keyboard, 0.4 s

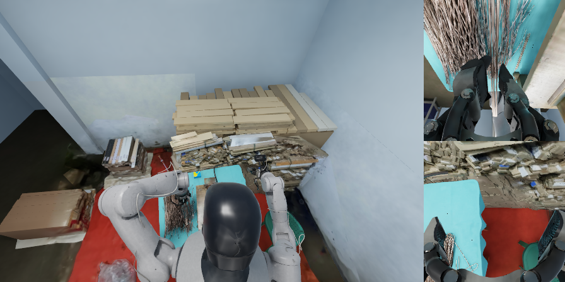R 322 943 617, -9 57 82, 100 2 9, 121. L -154 997 405, 0 100 0, 98 0 21, 8. Camera 1128, 1 74 67, 100 -2 0

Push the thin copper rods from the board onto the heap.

L> a54 f11 w9 q1 x8
